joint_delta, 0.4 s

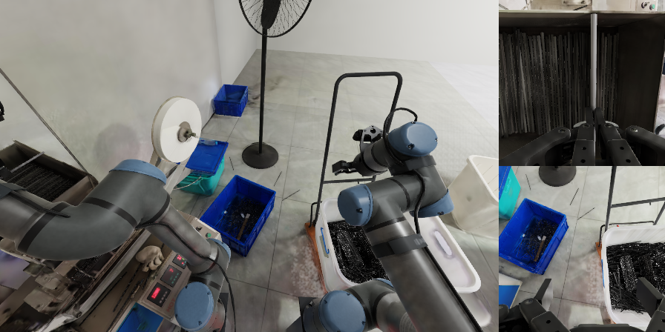R joints -72 -54 -112 -76 82 16, 376 -281 1113, 48 0 -88, -1 -100 -1, 88. L joints -11 -110 -34 -126 90 99, 234 750 1228, 0 0 -100, -35 -94 0, 4. Camera -118 43 1648, 69 4 -72, 5 -100 -1

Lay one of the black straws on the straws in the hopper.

R500500500500500500501 L492474405619500492496
